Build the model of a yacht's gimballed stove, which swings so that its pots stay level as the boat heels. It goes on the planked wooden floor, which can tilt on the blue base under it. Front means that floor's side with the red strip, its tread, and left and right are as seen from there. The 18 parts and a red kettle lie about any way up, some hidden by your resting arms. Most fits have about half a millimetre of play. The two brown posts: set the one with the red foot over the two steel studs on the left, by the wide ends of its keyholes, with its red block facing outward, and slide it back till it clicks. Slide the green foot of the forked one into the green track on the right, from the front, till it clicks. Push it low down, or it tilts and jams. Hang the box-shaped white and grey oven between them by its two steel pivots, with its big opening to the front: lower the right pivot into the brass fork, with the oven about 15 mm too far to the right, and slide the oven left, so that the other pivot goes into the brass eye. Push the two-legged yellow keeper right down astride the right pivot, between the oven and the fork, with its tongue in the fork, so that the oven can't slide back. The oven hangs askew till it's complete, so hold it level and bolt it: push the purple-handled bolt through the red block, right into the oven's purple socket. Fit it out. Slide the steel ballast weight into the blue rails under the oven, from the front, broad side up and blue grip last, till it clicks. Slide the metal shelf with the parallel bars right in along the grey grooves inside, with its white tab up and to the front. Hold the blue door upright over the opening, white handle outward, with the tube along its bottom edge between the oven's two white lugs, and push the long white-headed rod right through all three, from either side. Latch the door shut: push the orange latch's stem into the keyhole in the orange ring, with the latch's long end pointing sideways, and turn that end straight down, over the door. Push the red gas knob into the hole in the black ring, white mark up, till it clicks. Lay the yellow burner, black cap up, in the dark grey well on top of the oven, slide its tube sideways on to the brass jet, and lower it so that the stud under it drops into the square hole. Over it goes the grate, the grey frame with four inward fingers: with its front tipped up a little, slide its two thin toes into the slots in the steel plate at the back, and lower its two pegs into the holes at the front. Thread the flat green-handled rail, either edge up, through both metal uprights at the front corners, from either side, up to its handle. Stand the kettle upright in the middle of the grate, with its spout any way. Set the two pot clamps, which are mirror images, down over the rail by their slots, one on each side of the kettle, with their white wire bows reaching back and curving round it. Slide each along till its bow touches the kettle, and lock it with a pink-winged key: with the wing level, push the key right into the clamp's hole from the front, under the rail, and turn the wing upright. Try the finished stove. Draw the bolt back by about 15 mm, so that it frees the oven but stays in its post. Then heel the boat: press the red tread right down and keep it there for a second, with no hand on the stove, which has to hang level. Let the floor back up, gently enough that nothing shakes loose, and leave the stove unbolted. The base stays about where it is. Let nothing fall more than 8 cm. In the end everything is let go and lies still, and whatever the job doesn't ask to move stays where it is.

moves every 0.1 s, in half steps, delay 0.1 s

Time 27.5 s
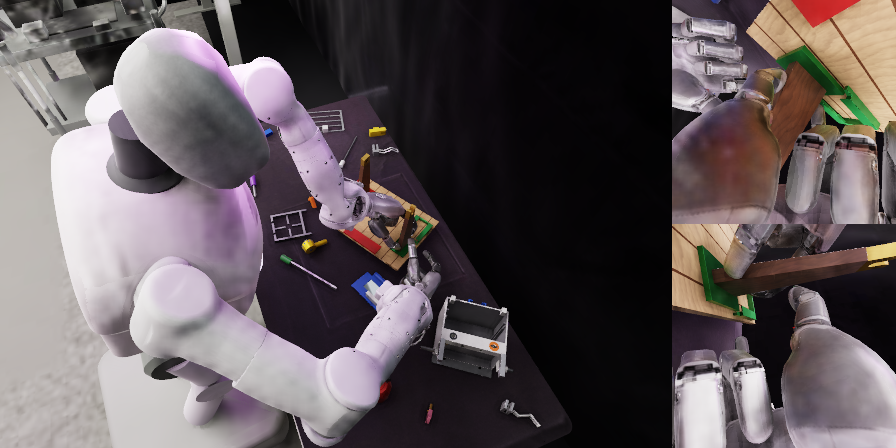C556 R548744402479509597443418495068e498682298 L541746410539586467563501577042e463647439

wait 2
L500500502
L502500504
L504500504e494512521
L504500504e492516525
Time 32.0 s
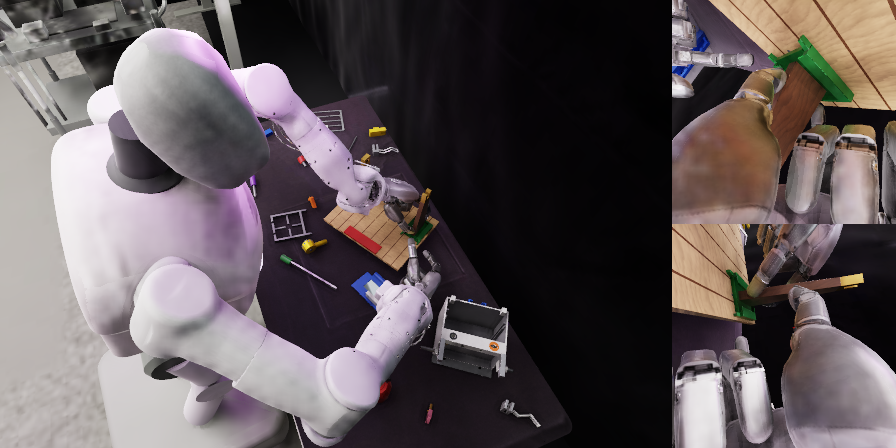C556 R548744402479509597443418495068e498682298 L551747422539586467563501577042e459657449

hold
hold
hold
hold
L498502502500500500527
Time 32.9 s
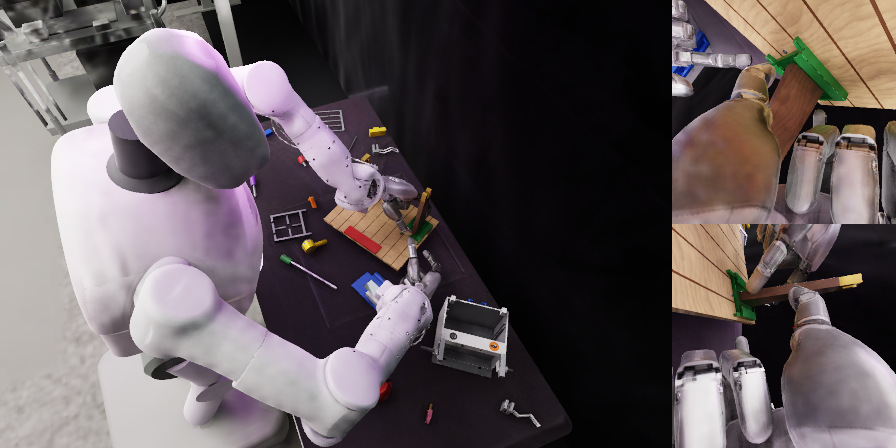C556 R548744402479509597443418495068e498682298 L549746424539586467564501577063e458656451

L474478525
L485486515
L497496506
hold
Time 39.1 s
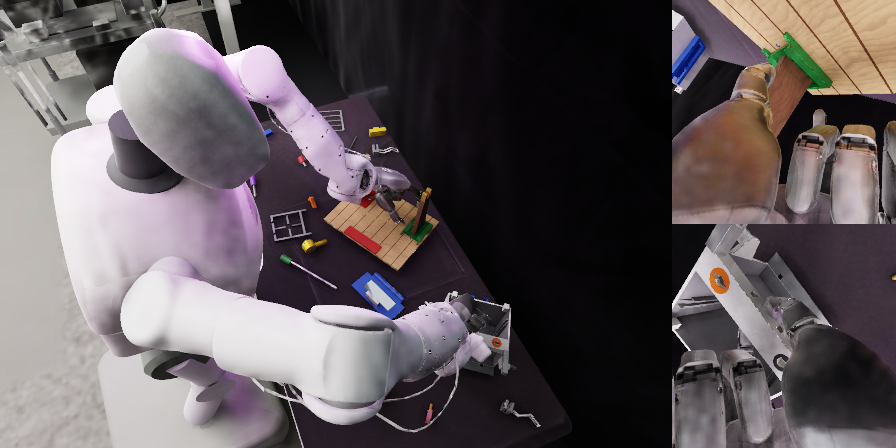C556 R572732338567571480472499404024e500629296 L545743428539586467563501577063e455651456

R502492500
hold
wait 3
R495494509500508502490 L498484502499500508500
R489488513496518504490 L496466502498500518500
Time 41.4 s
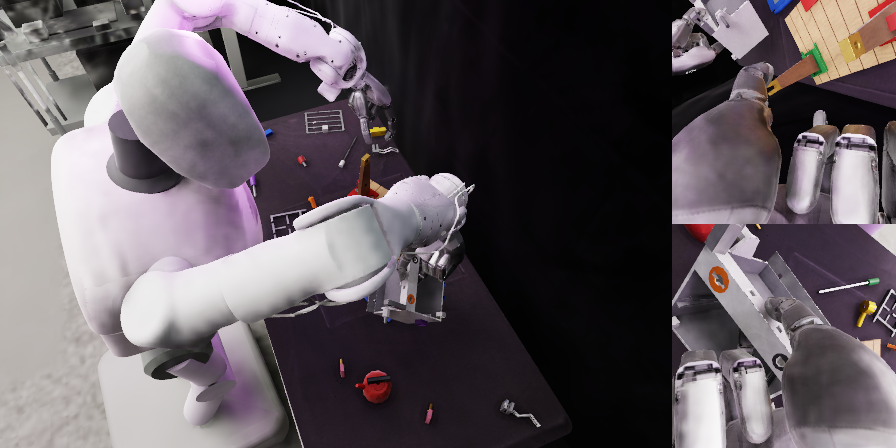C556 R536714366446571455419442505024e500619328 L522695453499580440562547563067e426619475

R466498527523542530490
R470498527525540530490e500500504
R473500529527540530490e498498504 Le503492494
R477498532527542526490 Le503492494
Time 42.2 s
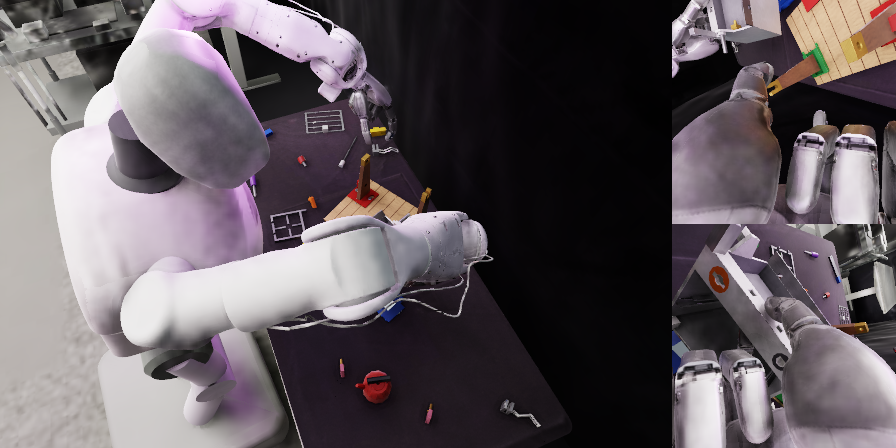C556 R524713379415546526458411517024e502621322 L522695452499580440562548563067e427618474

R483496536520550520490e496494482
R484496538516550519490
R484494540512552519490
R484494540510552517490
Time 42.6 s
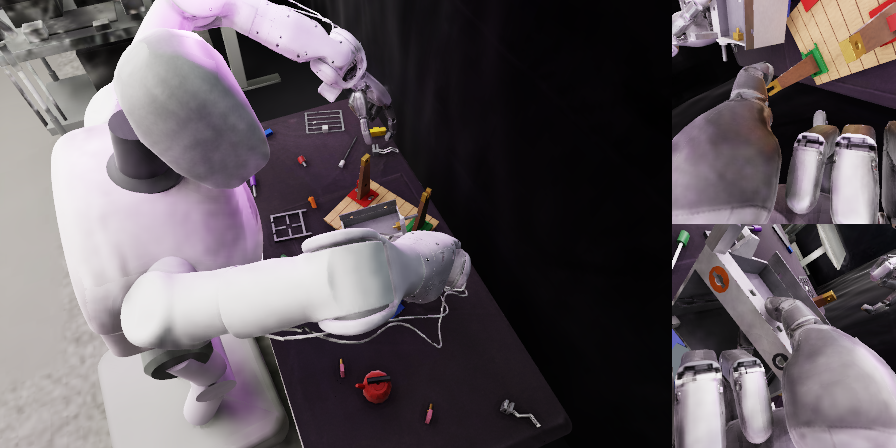C556 R520713387426528561478404517024e501620317 L522695452499580440562548563067e427618474

R484494540506552516490
R482492544504554516490
R480492544502554516490
R480492542500554516490
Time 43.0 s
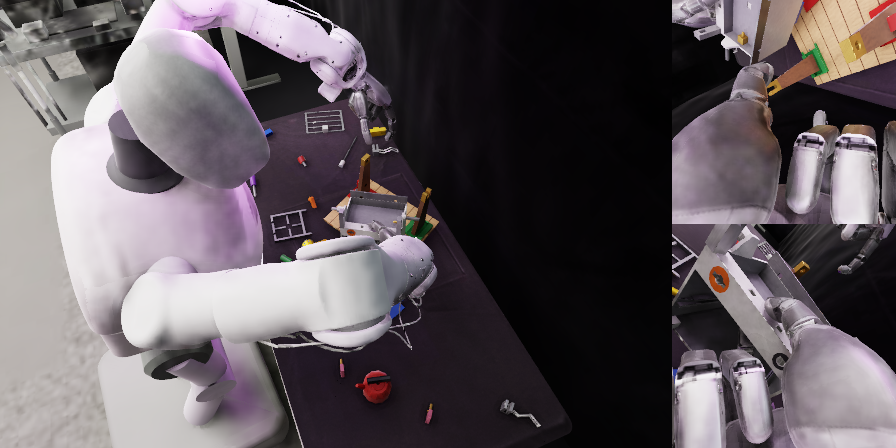C556 R517712396454518587498402520024e499618313 L522695452499580440562548563067e427618474

R478490544496552517490
R478490544493550515490
R491494551495530509490
R504498558496512504490
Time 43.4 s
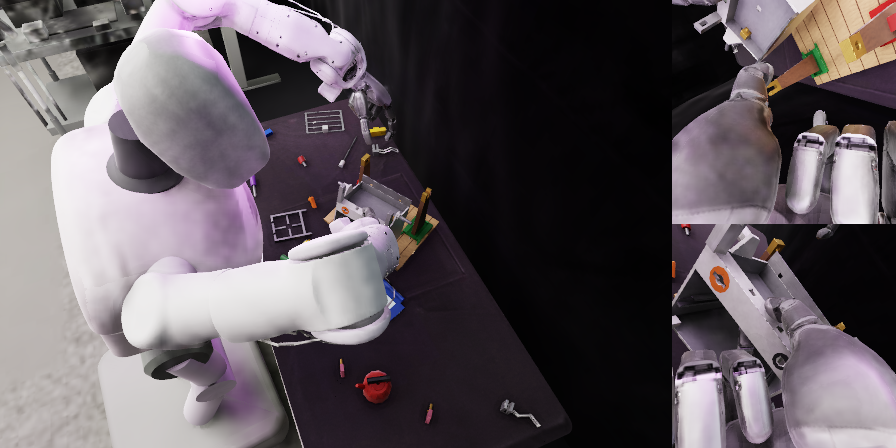C556 R513710405486519597516403521024e498616314 L522695452499580440562548563067e427618474

R505498536
R501500510e506508497
Re505508491
hold
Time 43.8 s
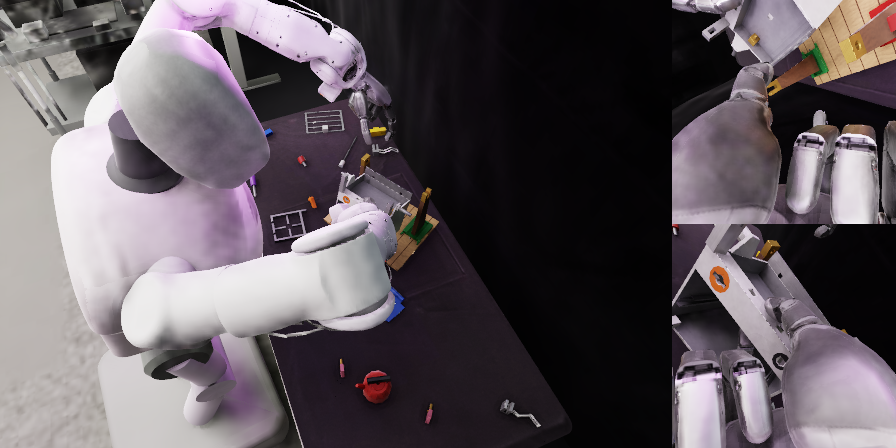C556 R514710411489520597518404522024e499617318 L522695452499580440562548563067e427618474

hold
hold
R509498513
R518498524500502498490
R523500530
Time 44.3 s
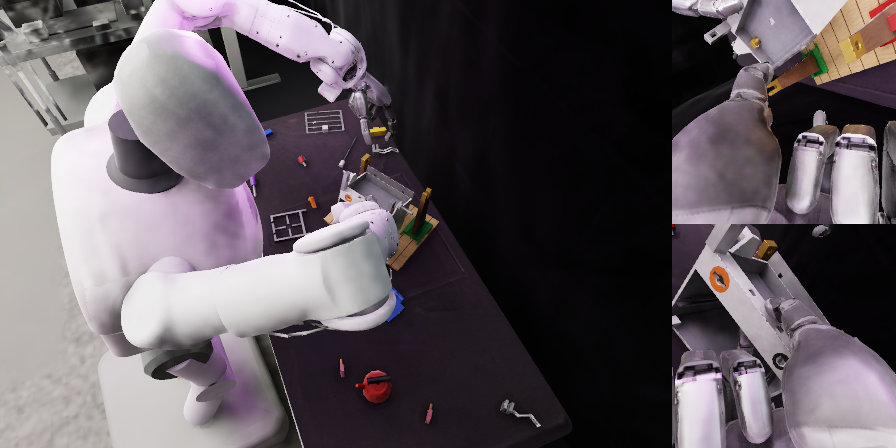C556 R515710413490520598518404521024e500618319 L522695452499580440562548563067e427618474

R525502532
R525502532
R525502532
R525502532
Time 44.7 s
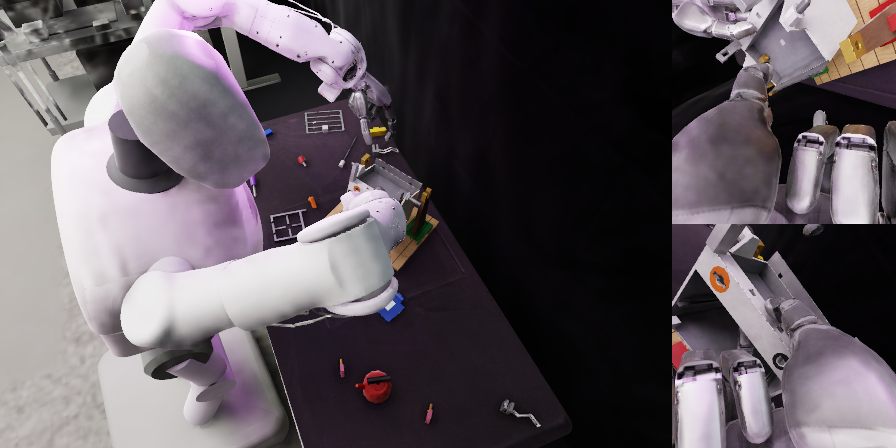C556 R521710420490520598517404521024e501620324 L522695452499580440562548563067e427618474

R525502534
R527502534
R527504532e508524519
R524508522e509524513
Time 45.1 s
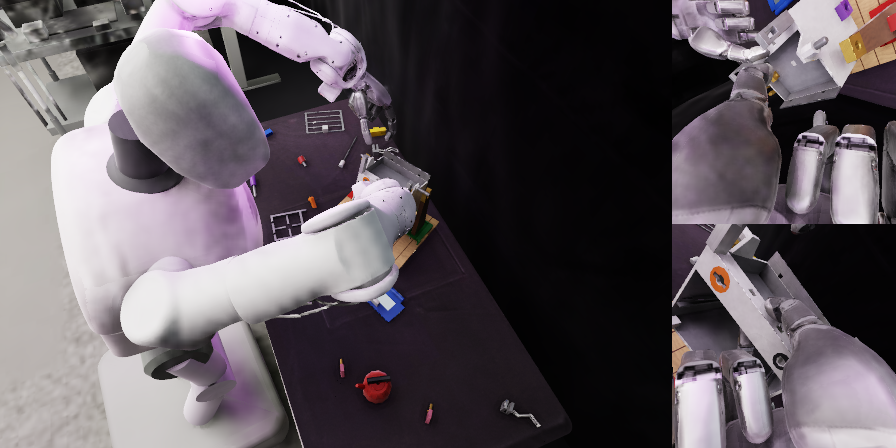C556 R527710427490520598517404521024e502623330 L522695452499580440562548563067e427618474

R521512512
R513514507
R504516502
R502510498
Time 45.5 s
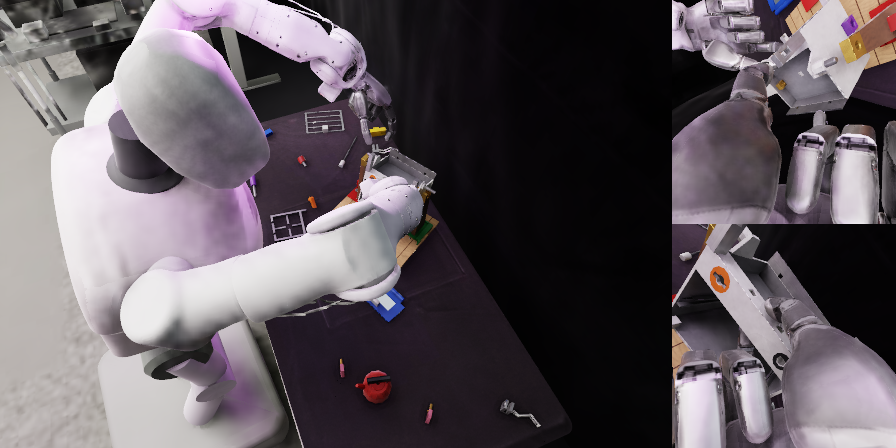C556 R531713429490520598518404521024e503627332 L522695452499580440562548563067e427618474

hold
hold
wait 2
R502502500
R502506500
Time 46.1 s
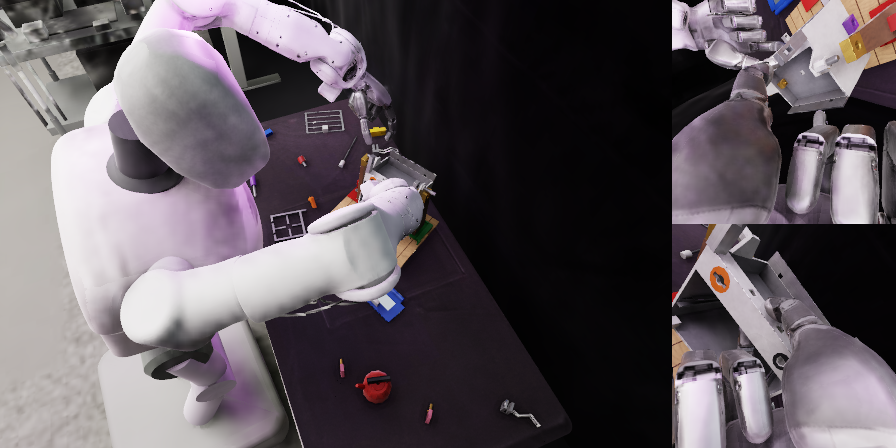C556 R531714429490520597518404521024e503628332 L522695452499580440562548563067e427618474

R502510498
R502510500
R502508500
R500506500
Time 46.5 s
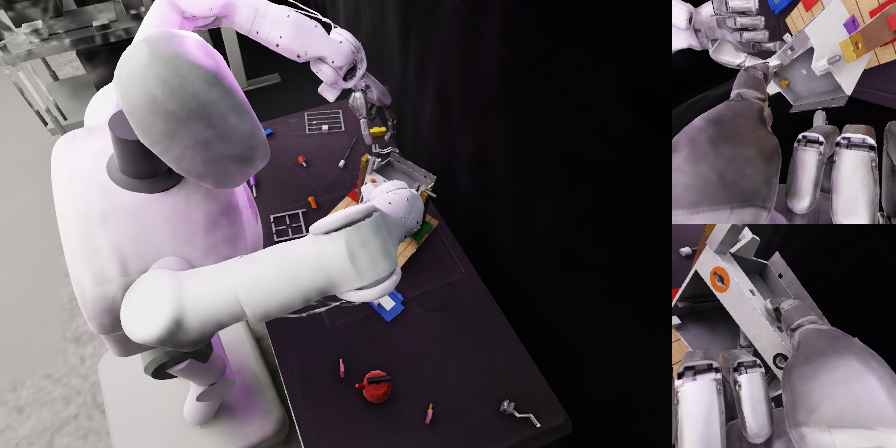C556 R531715429490520598518404521024e504629333 L522695452499580440562548563067e427618474

R500506500
R500508500
R500508500
R500508500
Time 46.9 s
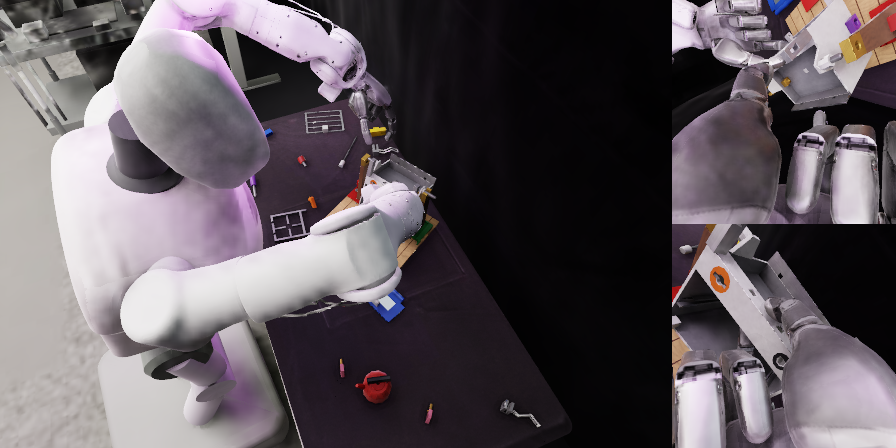C556 R531717429490520598518404521024e504630333 L522695452499580440562548563067e427618474

R500508500
R500508500
R500506500
R500506500
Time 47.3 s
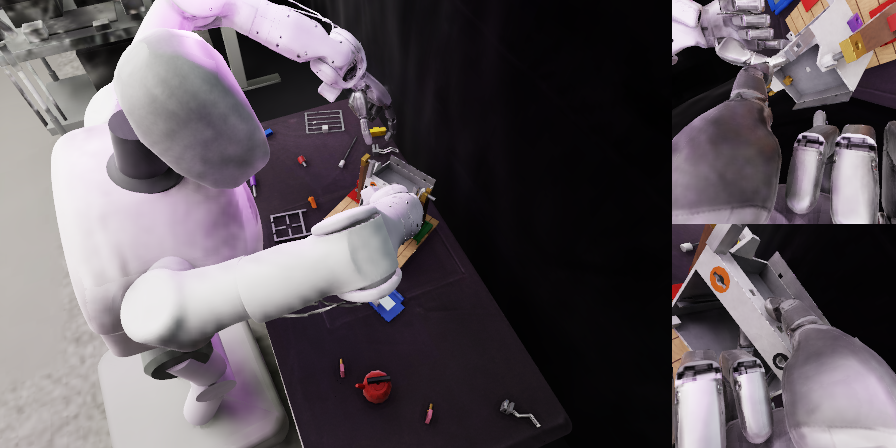C556 R531718429490520598518404521024e504631333 L522695452499580440562548563067e427618474

R500508502
R500506502
hold
hold
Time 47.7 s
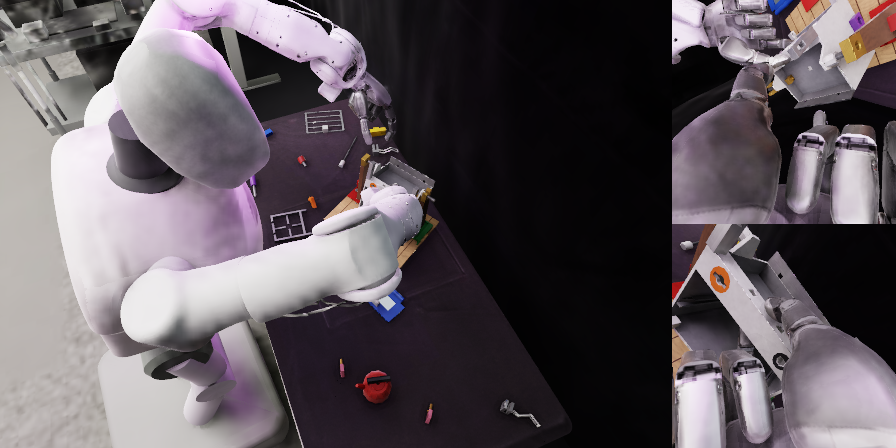C556 R531720429490520598518404521024e504631334 L522695452499580440562548563067e427618474

hold
R500500498
R498498498
R496498500
R496500502
R496500504
R494500505
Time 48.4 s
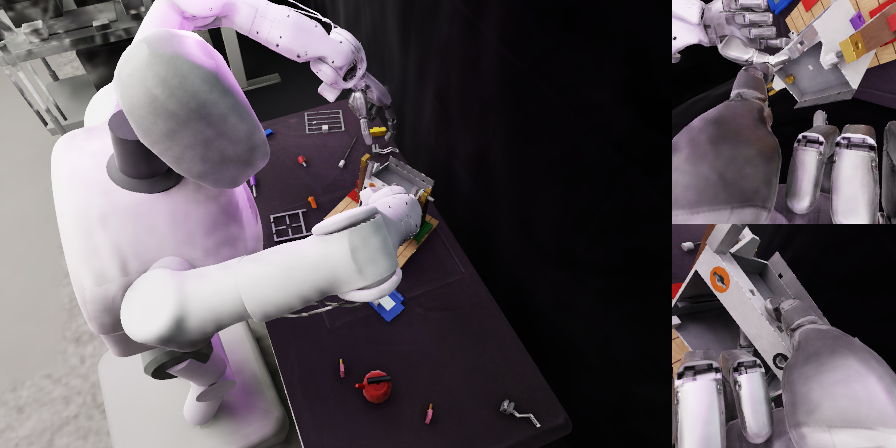C556 R531719429490520598517404521024e504631334 L522695452499580440562548563067e427618474

R494500505
R494500505
hold
hold
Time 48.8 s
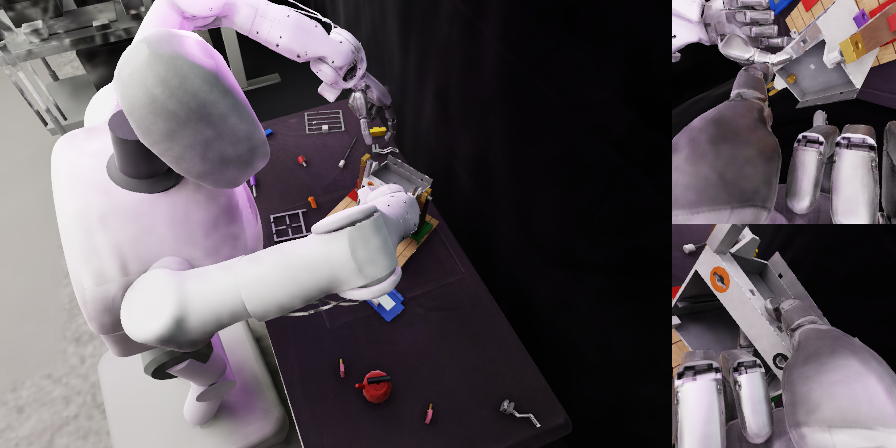C556 R530719430490520598517404521024e504631334 L522695452499580440562548563067e427618474

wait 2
R498500502
R496500504
R496502502
R494502503
R494500505
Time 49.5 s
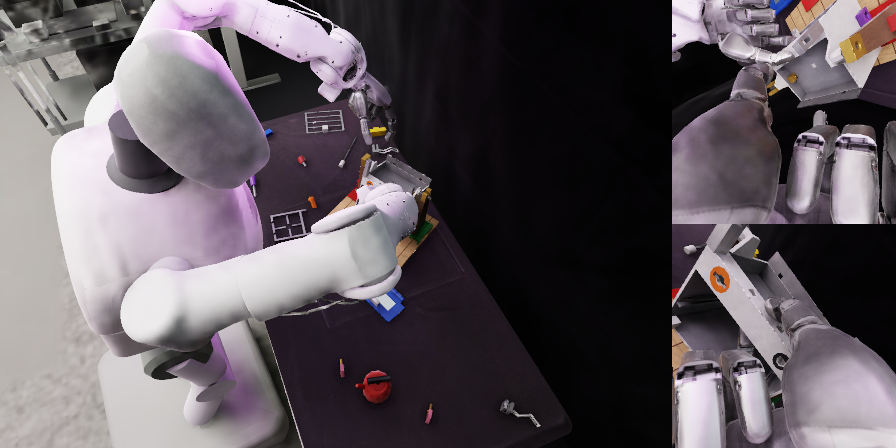C556 R529720430490520598518404521024e504631335 L522695452499580440562548563067e427618474

R496500504
hold
hold
hold
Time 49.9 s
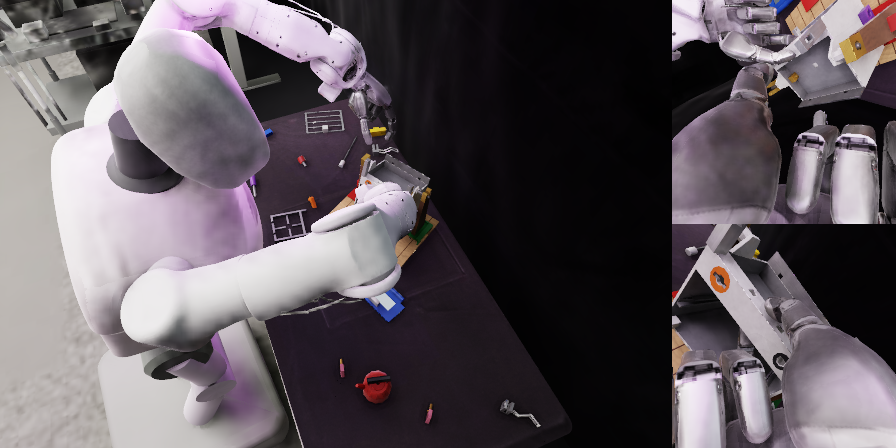C556 R528720431490520598518404521024e504631335 L522695452499580440562548563067e427618474

hold
R496500498500500500527
R494500499500500500527
R488494483500500500520
R483490466
R484490459
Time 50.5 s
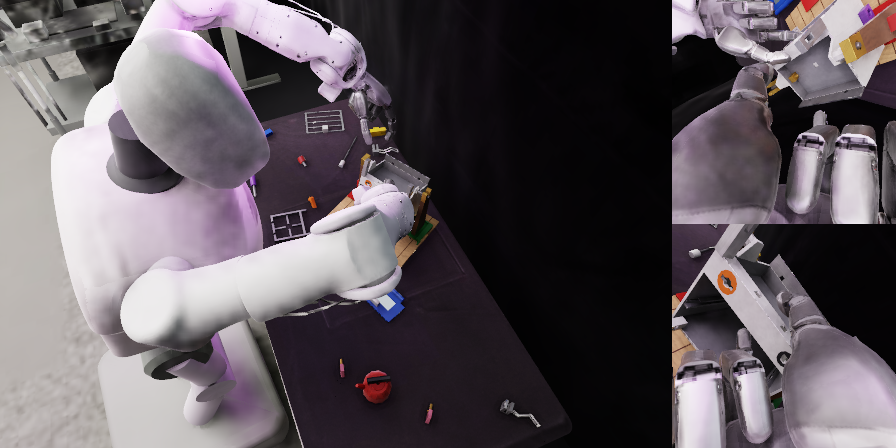C556 R526718429490520598517404521045e504630333 L522695452499580440562548563067e427618474

R486490461
R494494478
R499500494
hold
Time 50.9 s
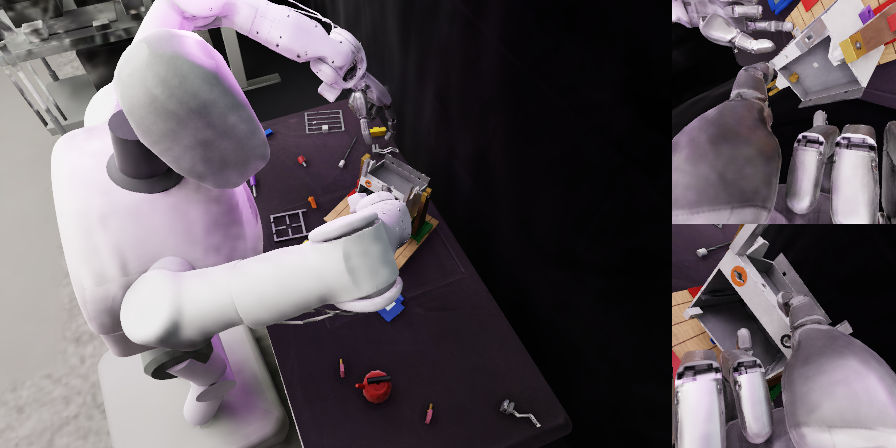C556 R524717423491520598517404521045e503626328 L522695452499580440562548563067e427618474

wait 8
L499510514504494498500
L499522530506488495500
L500546558511478491496
L500566578517470488500
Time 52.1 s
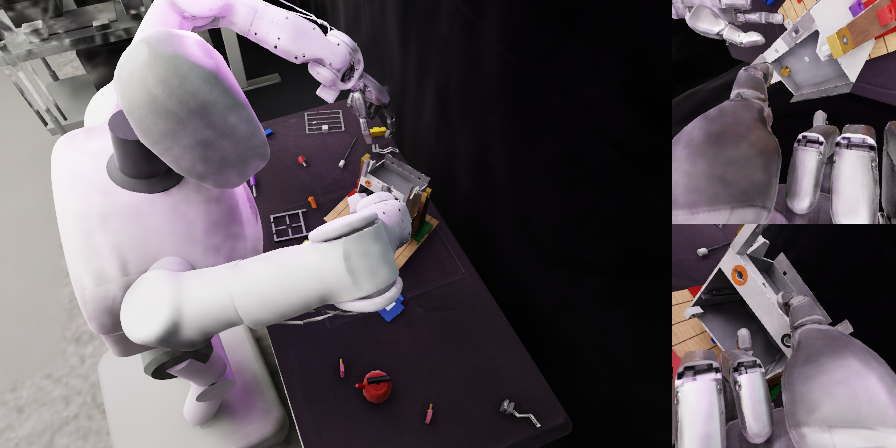C556 R524717423490520598517404521045e503627328 L522698457506582443559543568067e426619475

L498570585517466488500
L500570584517466486500
L498570585517466486492
L498570583517466488492
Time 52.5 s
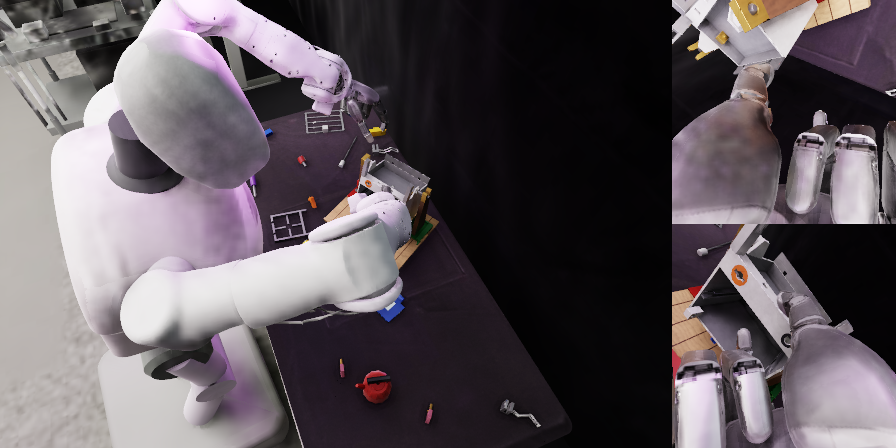C556 R524717423490520598517404521045e503627328 L523715477530587460540526588061e426626478

L500570584517468488479
L500572582517468486483
L498572583517466486485
L500570580517466488493e535560491
